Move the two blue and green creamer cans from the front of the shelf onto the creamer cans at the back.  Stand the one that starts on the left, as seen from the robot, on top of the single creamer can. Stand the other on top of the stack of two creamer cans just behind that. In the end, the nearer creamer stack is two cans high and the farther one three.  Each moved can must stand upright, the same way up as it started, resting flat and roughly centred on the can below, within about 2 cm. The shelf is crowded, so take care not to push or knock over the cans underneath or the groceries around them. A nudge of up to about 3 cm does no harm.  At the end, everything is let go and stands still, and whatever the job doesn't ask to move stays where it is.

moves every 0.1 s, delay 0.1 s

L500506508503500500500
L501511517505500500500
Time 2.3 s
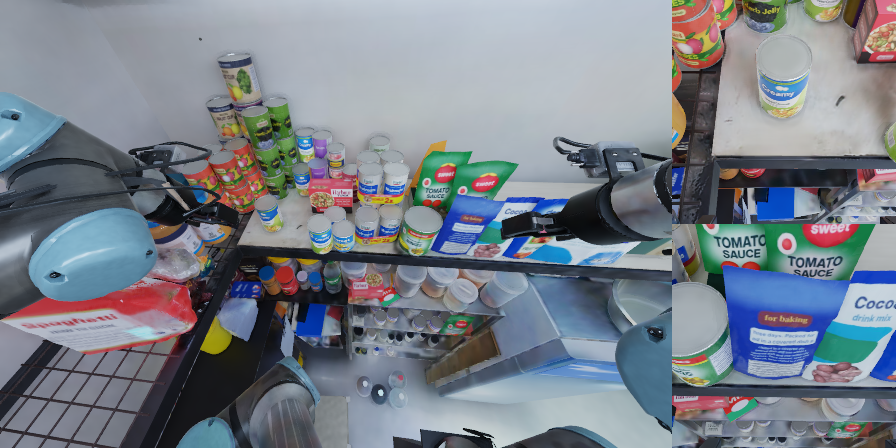C547 R586586317507588547599498490087 L430588336507589545599498488087

L502523535511500499500
L503534550516500499500
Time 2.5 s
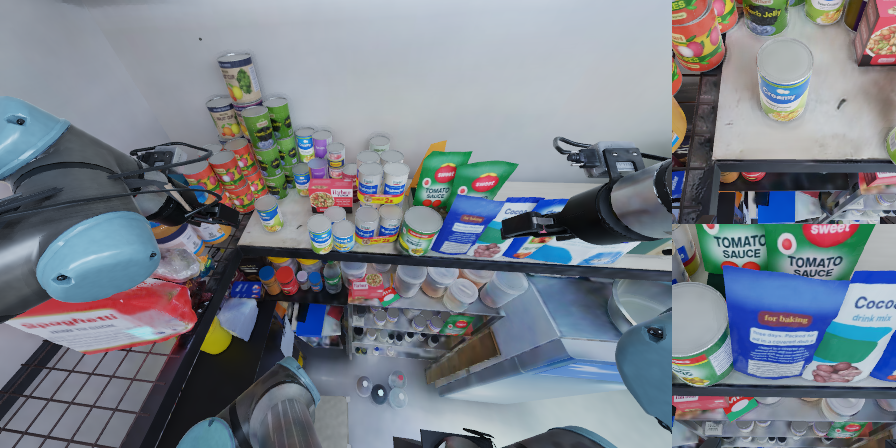C547 R586586317507588547599498490087 L430589337507588547599499488087

L504545566521500498500
L505553577524500498500
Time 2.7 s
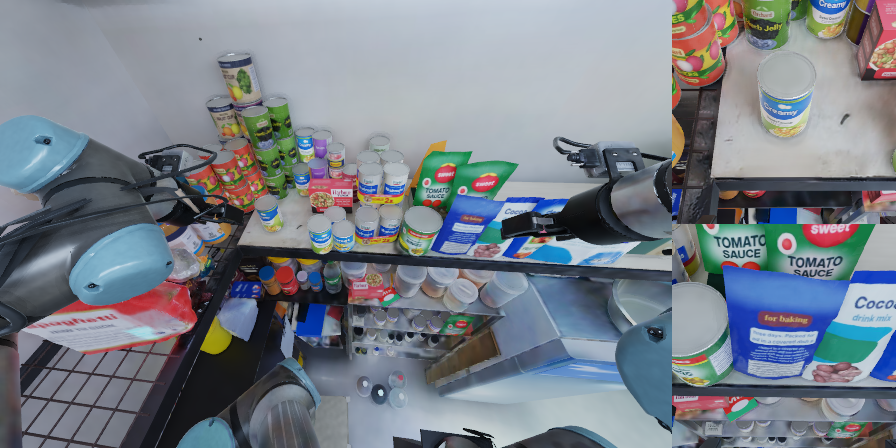C547 R586586317507588547599498490087 L430593343507585552599499488087

L506554578525500498500
L507553575524500498500
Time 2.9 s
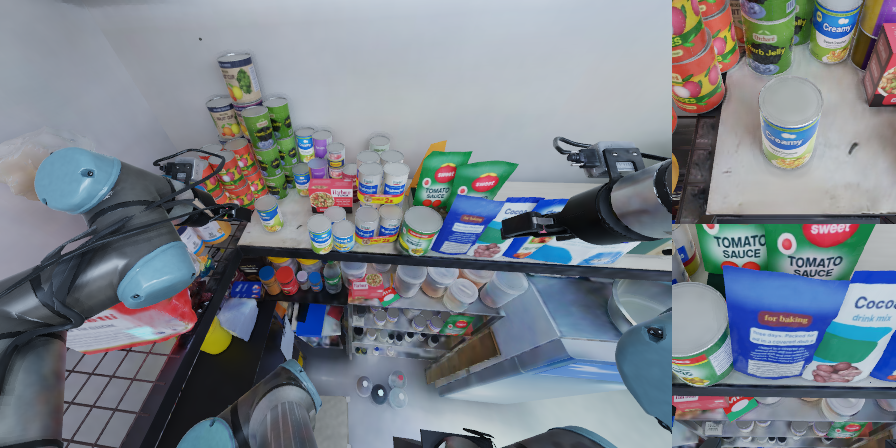C547 R586586317507588547599498490087 L431599352507579560599499488087

L507544561520500498500
L506535548516500499500
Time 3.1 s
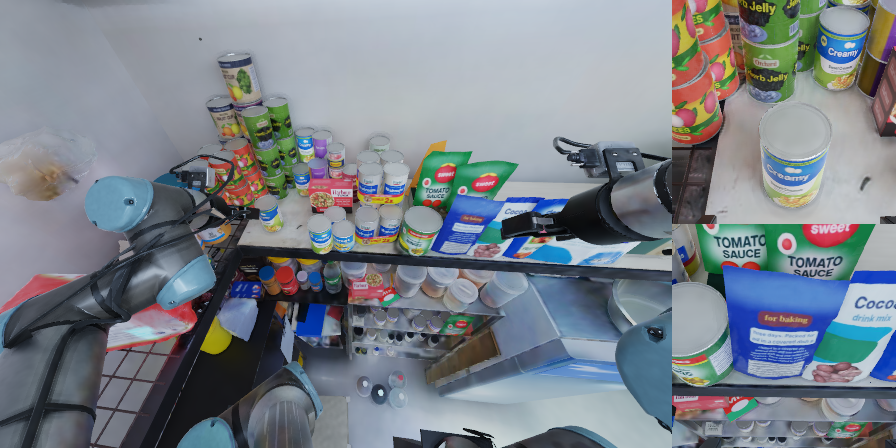C547 R586586317507588547599498490087 L431605361508573568599500489087

L505524532511500499500
L504515519507500499500
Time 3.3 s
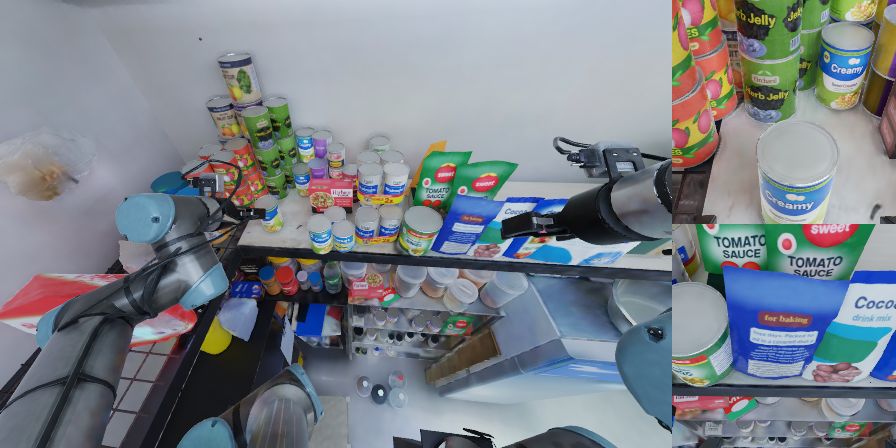C547 R586586317507588547599498490087 L432610368508568573599500489087

L503508510503500499500
L502504505
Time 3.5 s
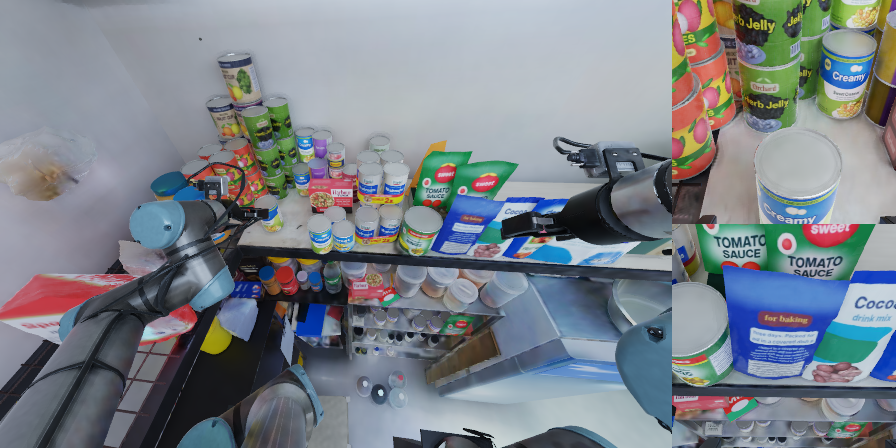C547 R586586317507588547599498490087 L432612371509565576599500489087

L501502502
hold
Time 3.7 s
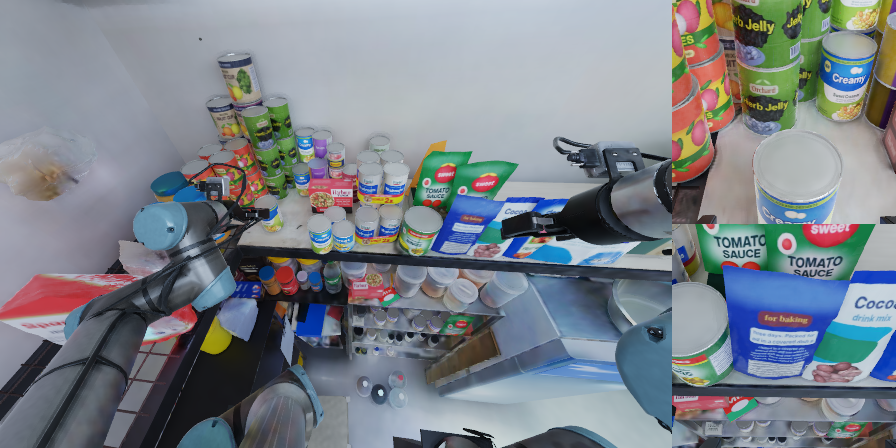C547 R586586317507588547599498490087 L432612371509564576599500489087

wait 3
L501505507
L502510514
L503517527
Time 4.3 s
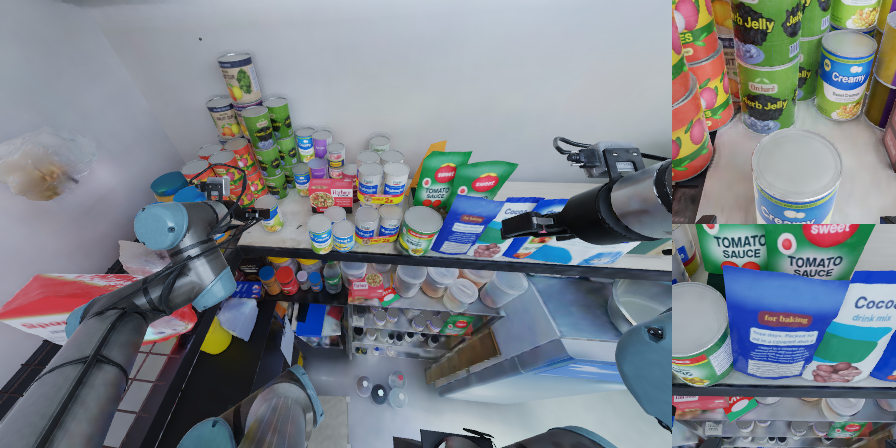C547 R586586317507588547599498490087 L433613372509565576599499489087

L504524537
L505527542
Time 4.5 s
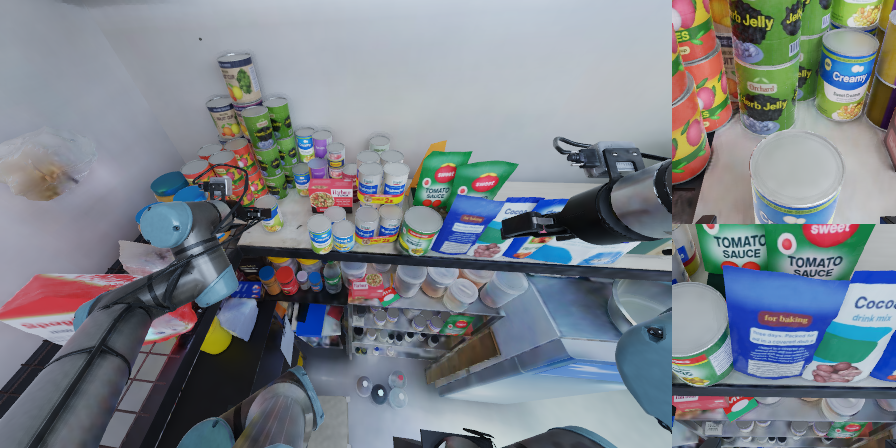C547 R586586317507588547599498490087 L433615374509565576599499489087

L505528544
L505525541
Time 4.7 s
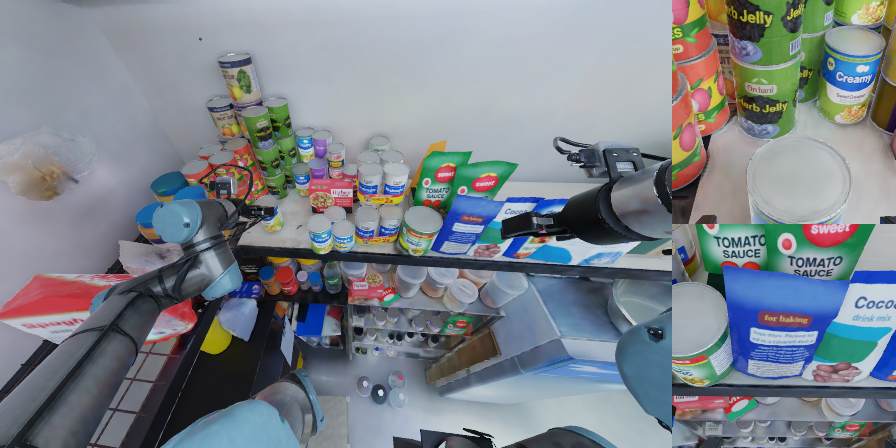C547 R586586317507588547599498490087 L434618379509565576599499489087

L504522537
L504518531
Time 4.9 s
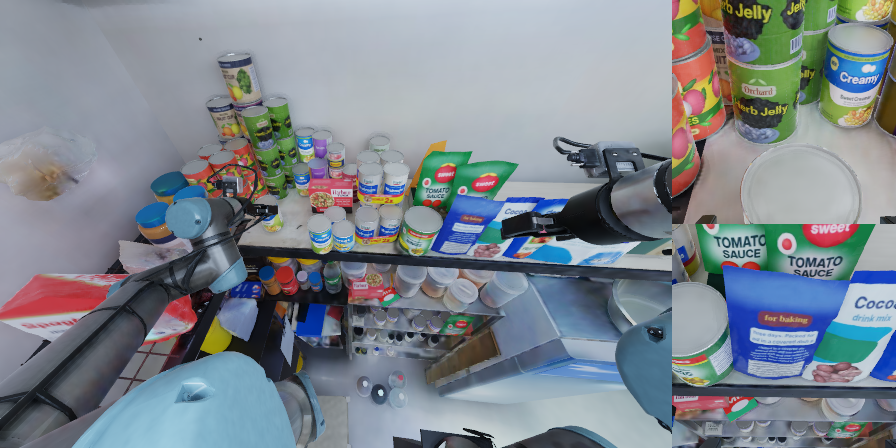C547 R586586317507588547599498490087 L434621384509565576599499489087

L503516527
L502511519
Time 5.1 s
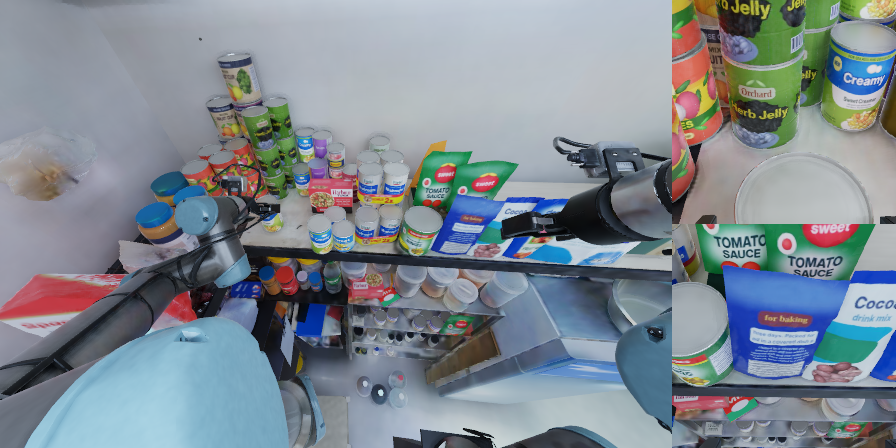C547 R586586317507588547599498490087 L435624388509565576599499489087

L501507513
L500503508501500501460
